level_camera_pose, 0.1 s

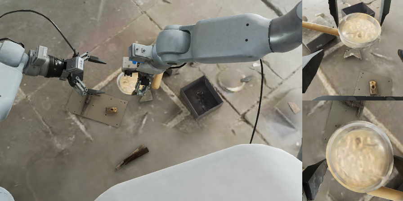R -62 1012 371, -41 91 -1, 0 1 100, 90. L -150 977 372, 86 52 0, 0 0 -100, 100. Camera 1195, 0 96 29, 100 0 0
R484753343459591499500501600090 L463744343586552500500500400100

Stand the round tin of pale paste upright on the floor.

R485753343460592500500500600049 L463743343586551500500501400101
